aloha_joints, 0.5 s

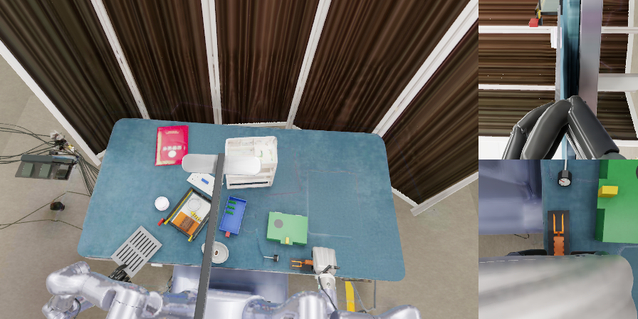R joints -4 -67 -2 -132 -68 76 -56, 201 -324 106, 1 30 -95, 100 -2 0, 30, tips -14 97 114, -32 118 142, -31 74 86, -43 74 67, -58 71 57. L joints -15 -90 58 -54 84 74 -180, 145 427 10, 99 -13 0, 0 0 -100, 3, tips 15 99 106, 42 102 135, 34 77 77, 47 83 63, 62 81 51. Camera 10 -39 1320, 45 3 -89, 8 -100 1
[-0.265, -1.569, 1.011, -0.951, 1.469, 1.297, -3.146, 0.03, 0.015, 0.099, 0.106, 0.042, 0.102, 0.135, 0.034, 0.077, 0.077, 0.047, 0.083, 0.063, 0.062, 0.081, 0.051, -0.064, -1.163, -0.033, -2.297, -1.184, 1.325, -0.981, 0.31, -0.014, 0.097, 0.114, -0.032, 0.118, 0.142, -0.031, 0.074, 0.086, -0.043, 0.074, 0.067, -0.058, 0.071, 0.057]

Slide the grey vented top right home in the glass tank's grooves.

[-0.487, -1.318, 1.006, -1.758, 1.418, 1.359, -2.686, 0.00, 0.015, 0.099, 0.106, 0.042, 0.101, 0.135, 0.034, 0.077, 0.077, 0.047, 0.083, 0.063, 0.062, 0.081, 0.051, -0.064, -1.163, -0.033, -2.297, -1.184, 1.325, -0.981, 0.35, -0.013, 0.097, 0.113, -0.032, 0.117, 0.142, -0.031, 0.074, 0.086, -0.043, 0.074, 0.067, -0.058, 0.071, 0.057]
